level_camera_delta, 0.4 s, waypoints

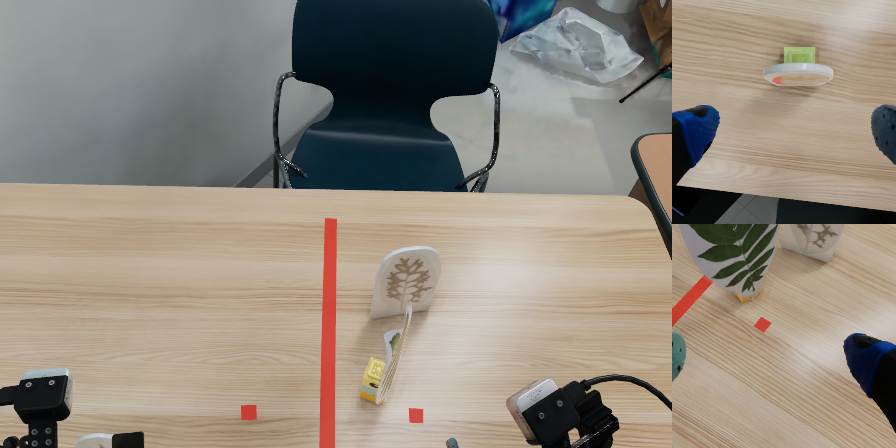R 181 624 252, -39 55 74, 86 -9 51, 92. L -248 676 225, -7 86 50, 99 1 12, 92. Camera 789, 2 77 63, 100 -3 0

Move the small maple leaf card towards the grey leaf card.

L500516508499500500500
